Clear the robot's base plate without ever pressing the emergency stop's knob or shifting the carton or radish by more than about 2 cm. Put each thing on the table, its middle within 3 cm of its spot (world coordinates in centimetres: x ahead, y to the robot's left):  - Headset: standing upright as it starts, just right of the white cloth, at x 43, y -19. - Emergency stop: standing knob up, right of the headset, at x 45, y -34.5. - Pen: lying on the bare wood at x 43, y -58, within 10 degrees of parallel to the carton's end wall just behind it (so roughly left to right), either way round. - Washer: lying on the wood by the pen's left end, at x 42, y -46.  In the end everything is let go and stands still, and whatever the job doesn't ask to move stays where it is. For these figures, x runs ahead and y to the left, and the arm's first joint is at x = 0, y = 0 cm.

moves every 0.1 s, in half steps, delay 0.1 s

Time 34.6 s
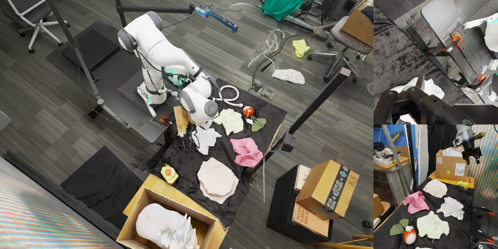C563 R496796408464589530482462591088e447699474

hold
R497496494
R497496494
R497498494
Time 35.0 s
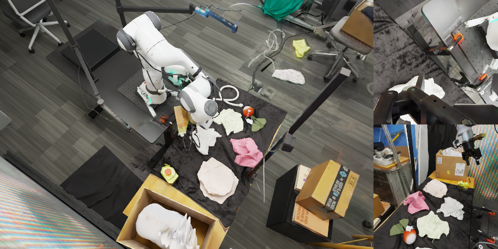C563 R496796408466589529482463591088e446700474

R497500496
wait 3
R512504510502494500500e506500501
R544514546509474494500e502500500
R589528609520446486500e493500497
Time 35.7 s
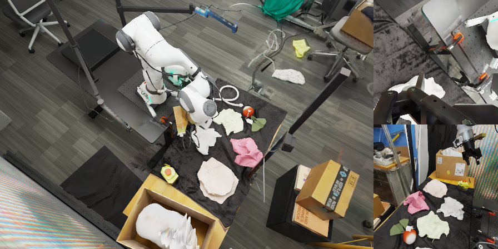C563 R496796408466589529480463591088e445700473

R632540686532414475500e484502493
R650548766543386469500e473506485
R607536715536412475500e475506487
R581534757544396473500e464510474
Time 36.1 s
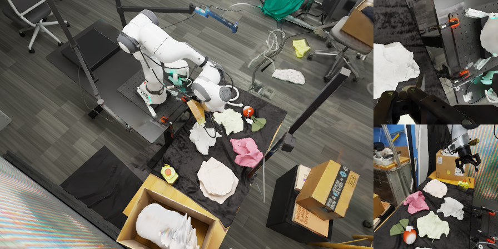C563 R514801433463589527445455571088e445700473

R542532799555376469500e456514462
R520522741548402474500e456514464
R480522783552386476500e456520450
R428522801559368476500e459524437
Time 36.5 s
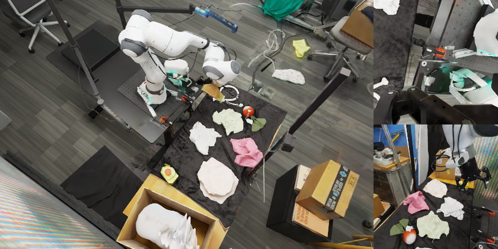C563 R523806475457588522413454515088e443701470

R429516734550396482500e465522444
R384518741550384484500e471528434
R342520724555376487500e477532425
R367514665547404491500e480528437
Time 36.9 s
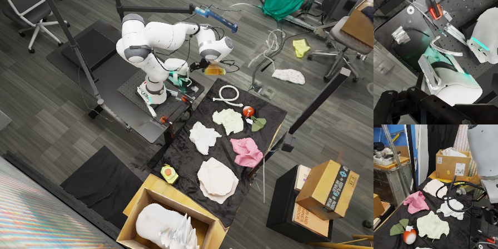C563 R510809513452587514420464452088e440703464

R340520649545400491500e487534431
R328522619546398495500e494536428
R316524603544396497500e500538427
R332524578538410499500e505536434
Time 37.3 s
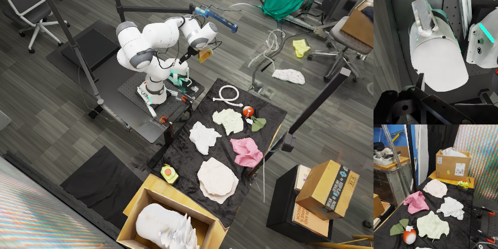C563 R490812531450586506450476417088e440706457

R377518546529436501500e504530448
R427508522521464502500e499522464
R463500511515482503500
R483496507511492504500
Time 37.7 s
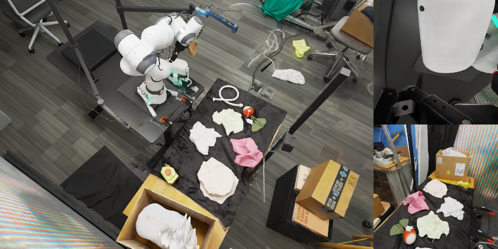C563 R473816538451587498479486403088e442709451

R487496507509496504500
R489498506507496505500
R489498504507496505500
R491500504505498503500
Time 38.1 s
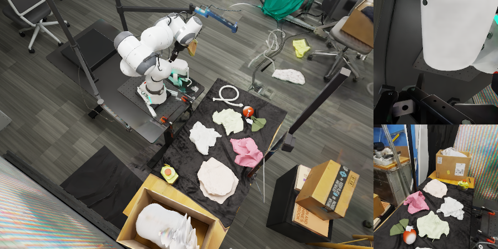C563 R472815538450587499481489402088e441710449

R493500503
hold
hold
hold
